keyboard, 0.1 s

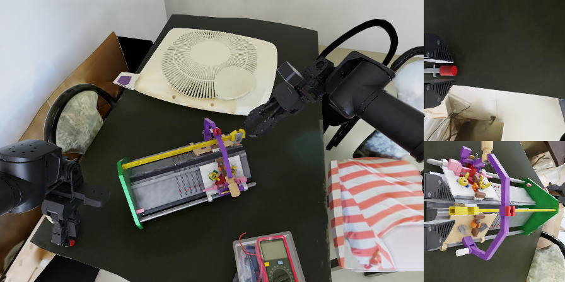R 118 577 451, -67 71 -22, -32 -2 95, 26. L -410 718 169, -21 89 -40, -15 -43 -89, 25. Camera 750, 0 82 58, 100 0 0

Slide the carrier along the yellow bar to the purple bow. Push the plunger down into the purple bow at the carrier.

R> a2 f2 x1 L> a1 f3 s1
